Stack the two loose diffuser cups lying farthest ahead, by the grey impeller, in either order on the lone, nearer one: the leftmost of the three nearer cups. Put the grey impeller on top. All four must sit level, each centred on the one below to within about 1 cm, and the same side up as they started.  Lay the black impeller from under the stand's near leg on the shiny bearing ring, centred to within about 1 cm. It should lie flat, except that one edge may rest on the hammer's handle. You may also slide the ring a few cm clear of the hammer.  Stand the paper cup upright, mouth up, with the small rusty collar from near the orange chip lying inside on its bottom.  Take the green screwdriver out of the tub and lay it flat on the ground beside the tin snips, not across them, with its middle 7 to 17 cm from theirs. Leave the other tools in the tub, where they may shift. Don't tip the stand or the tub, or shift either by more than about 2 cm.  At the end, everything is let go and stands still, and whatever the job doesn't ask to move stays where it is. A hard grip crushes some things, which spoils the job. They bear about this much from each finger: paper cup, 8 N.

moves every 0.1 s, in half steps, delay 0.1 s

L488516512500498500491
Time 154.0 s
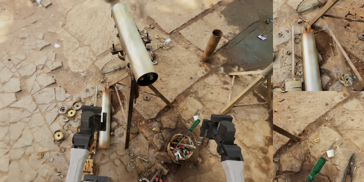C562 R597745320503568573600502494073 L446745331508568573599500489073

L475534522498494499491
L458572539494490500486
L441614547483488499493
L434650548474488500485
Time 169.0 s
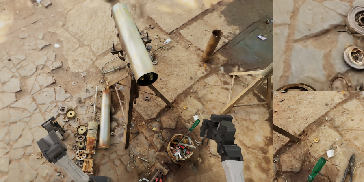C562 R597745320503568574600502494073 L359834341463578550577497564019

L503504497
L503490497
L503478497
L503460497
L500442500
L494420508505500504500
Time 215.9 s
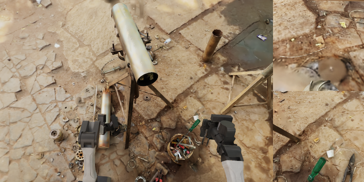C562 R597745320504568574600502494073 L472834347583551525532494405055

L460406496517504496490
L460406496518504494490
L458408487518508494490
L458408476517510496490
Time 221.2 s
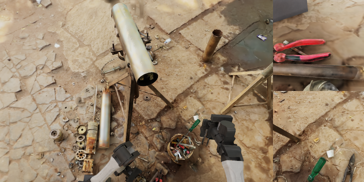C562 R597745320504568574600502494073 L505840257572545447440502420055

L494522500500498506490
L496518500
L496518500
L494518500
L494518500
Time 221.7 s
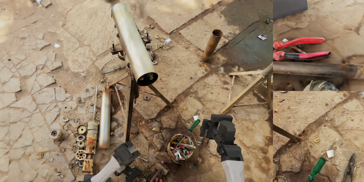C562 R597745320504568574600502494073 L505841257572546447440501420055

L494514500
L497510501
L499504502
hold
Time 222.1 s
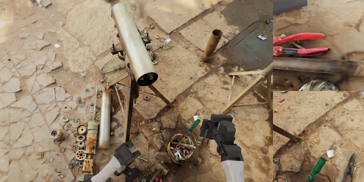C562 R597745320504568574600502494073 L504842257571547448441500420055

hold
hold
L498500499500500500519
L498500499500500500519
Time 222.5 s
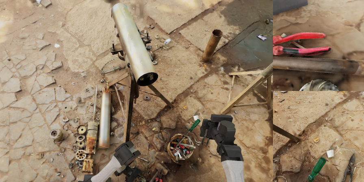C562 R597745320504568574600502494073 L504843258571547448441500420057

L500500500500500500515
hold
hold
hold
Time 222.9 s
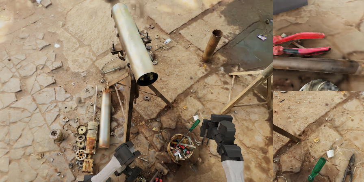C562 R597745320504568574600502494073 L504843258571547448441500420074

L500492500
L502486501
L506478502
L507470503
L511456505
L507450503
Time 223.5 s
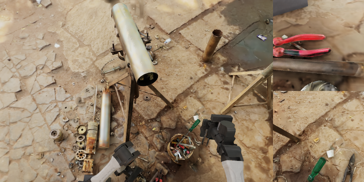C562 R597745320504568574600502494073 L505840258571547448441500420074

L507440503
L507432505503500499500
L498426510513500510500
L493422517522498520500
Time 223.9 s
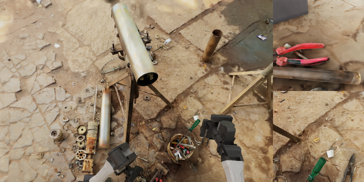C562 R597745320504568574600502494073 L504831257568550447441495420074

L490432524533500525500
L490444533540500528500
L486456538543500531500
L491456546546498530500
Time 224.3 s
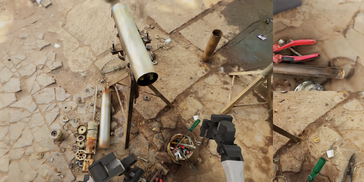C562 R597745320504568574600502494073 L498821256555568451440491420074

L496452550547498528500
L492450549544498529500
L500464541533496518500
L507478535524494506500
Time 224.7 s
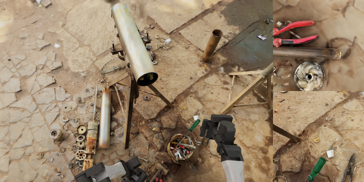C562 R597745320504568574600502494073 L496815260540584464439496421074

L507488525514494502500
L505488513509496499500
L508486508
L510486507
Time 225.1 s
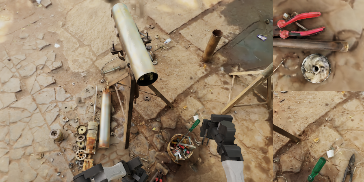C562 R597745320504568574600502494073 L496815263539587470441499420074

L508488506
L507492503
L504496502
L504496502
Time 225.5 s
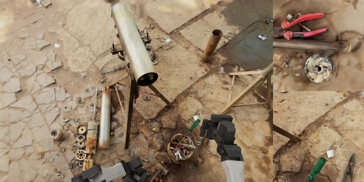C562 R597745320504568574600502494073 L496814263540587471441500419074

hold
hold
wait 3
R496528509500512500487
R493556517503522499487
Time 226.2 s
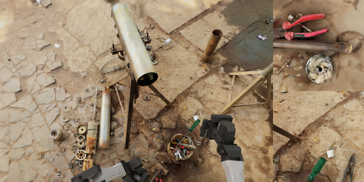C562 R597744321504567574600502493068 L497814263540587471441500419074

R491580516498530499500
R495596511496536500505
R502594516496542498500
R503594514496542498500
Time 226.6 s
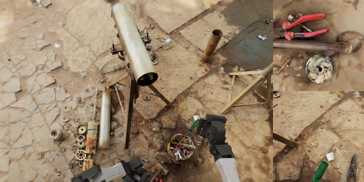C562 R594756326514564576598502481060 L497814263540587471441500419074

R505596513496544498500
R505596513498544499500
R506592511496544498500
R504594510497544497500
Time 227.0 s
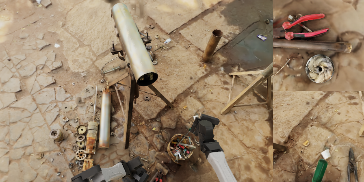C562 R593770329528564571593501463060 L497814263540587471441500419074

R503592514501544498500
R502588512502542496500
R506590511501542498500
R510586513502538496500
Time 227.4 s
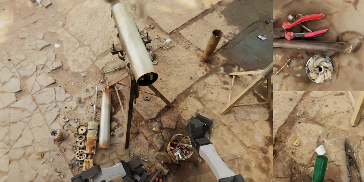C562 R592783333541564565584500446060 L497814263540587471441500419074

R510578513502534496500
R517560516502526496500
R519540521505518498500
R520524526504512500500
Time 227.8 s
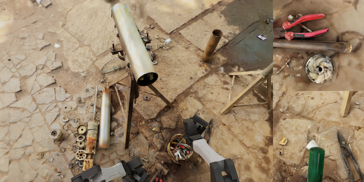C562 R593794335550564559577498436060 L497814263540587471441500419074

R517514522504508500500
R519512521503506499500
R517508522
R515510521
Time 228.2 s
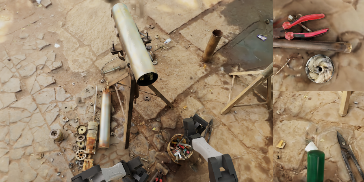C562 R595797337552563558575500434060 L497814263540587471441500419074

R515510521
R513510521
R513510521
R509508519
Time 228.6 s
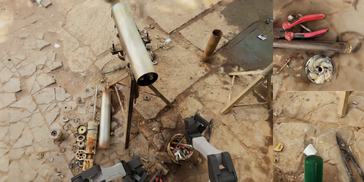C562 R598799339553562558574500432060 L497814263541587471441500419074

R505504515
R501502513
R501500513
R501500513
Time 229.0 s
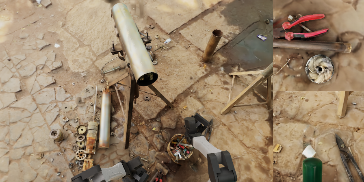C562 R598800339553562557574499432060 L497814263541587471441500419074

R499502513
R500502511
R500502506
hold
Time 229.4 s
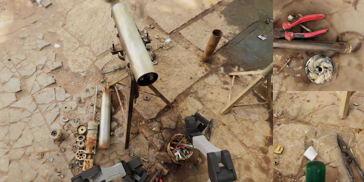C562 R598800341553562558574500433060 L497814263541587471441500419074

hold
hold
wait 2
R500500500500500500460
R500500500500500500460
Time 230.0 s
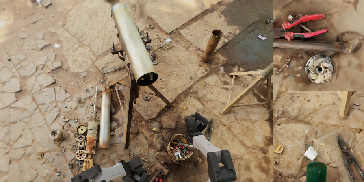C562 R598800341553562558574500433045 L497814263541587471441500419074

R500500500500500500465
R500500500500500500487
R501500498500500500489
R501500498500500500490
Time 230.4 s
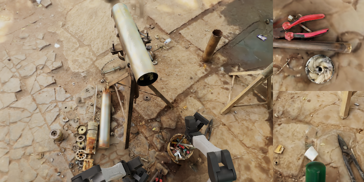C562 R598800341552562558574500433021 L497814263541587471441500419074

R501500498500500500490
R507490505
R512480512
R525462524
R535444534
R543430542
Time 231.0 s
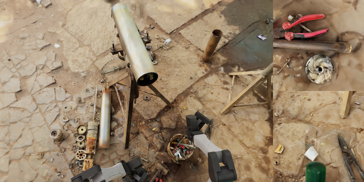C562 R601797343552564557574500433021 L497814263541587471441500419074

R539428541
R535426541
R535424541
R531416539498498506490
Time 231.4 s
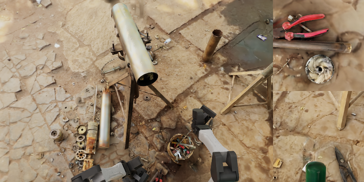C562 R608788350553564556573499432021 L497814263541587471441500419074

R530412537490498513490
R519416532484498523490
R507428525479498530490
R497448516474498535490
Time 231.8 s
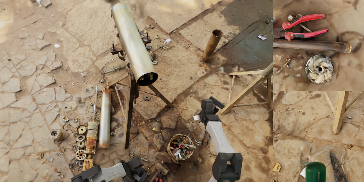C562 R614774352547576546573495432021 L497814263541587471441500419074

R494460515476498537490
R514496508477490534490
R534528501479484530490
R526532496484484522490
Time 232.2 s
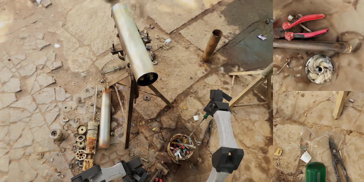C562 R616771353534587535574497433021 L497814263541587471441500419074

R529544488485478515490
R531546489486474513490
R535552489486470513490
R530542491490476509490
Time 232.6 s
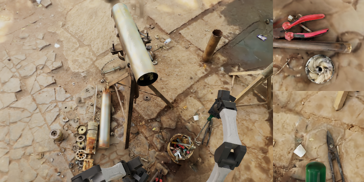C562 R624780351522593528581498441021 L497814263541587471441500419074

R537544490490476509490
R539544490490474509490
R544556488487472510490
R534546491490478509490
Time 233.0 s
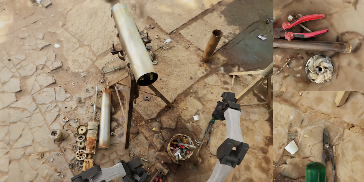C562 R632788349516596523586498449021 L497814263541587471441500419074

R537546490491480507490
R537544494493482506490
R544552493493480506490
R534544492494486504490
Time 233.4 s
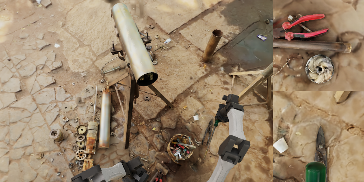C562 R639797347511597520590499456021 L497814263541587471441500419074

R536548491497488503490
R539550499499492502490
R544558499500492500490
R535548495
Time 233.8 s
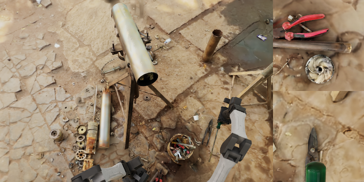C562 R646806346509598519591499459021 L497814263541587471441500419074

R536552491
R539552495
R546562498
R535548495
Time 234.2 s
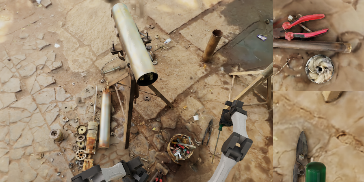C562 R653816345509598518592499460021 L497814263541587471441500419074

R537550494
R541550500499496502490
R549558503
R536546498
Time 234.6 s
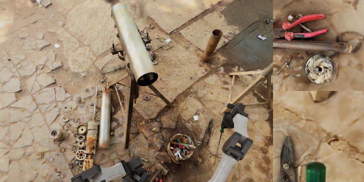C562 R660825345508598518592499460021 L497814263541587471441500419074

R530552491
R525552498
R521548502
R513548501
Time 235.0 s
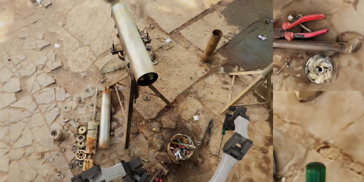C562 R665834343508598517592500460021 L497814263541587471441500419074

R506542500
R503534503
R500520504
R500516504
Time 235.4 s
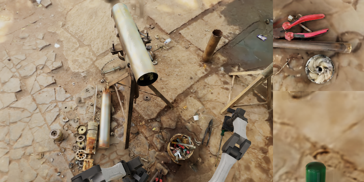C562 R666841343507598516592500461021 L497814263541587471441500419074

R500514504
R500516504
R499518502
R497520501
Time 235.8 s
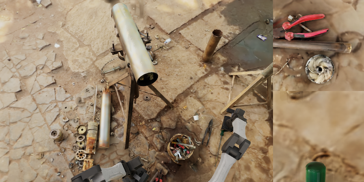C562 R666843343508598517592500461021 L497814263541587471441500419074

R497520501
R498514504
R498508504
R500504504
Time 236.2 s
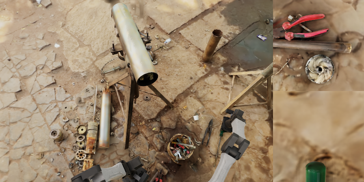C562 R666845343507598517592500461021 L497814263541587471441500419074

R498504504
R499504502
hold
R497504501
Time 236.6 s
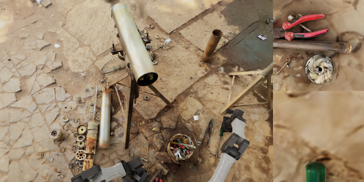C562 R666845343508598517592500461021 L497814263541587471441500419074

hold
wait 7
R498502499500498500528
R498502499500498500528
R499502497500500500521
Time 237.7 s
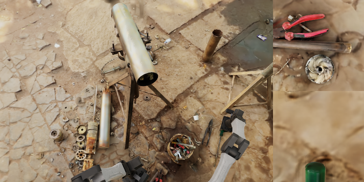C562 R666845344508598518592500462049 L497814263541587471441500419074

R498502495
R498502495
R495502491
R494500493
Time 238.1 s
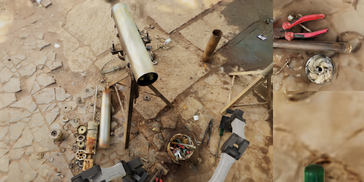C562 R666846344508598518592500462049 L497814263541587471441500419074

R498500495
R499484497
R499472497
R499452497
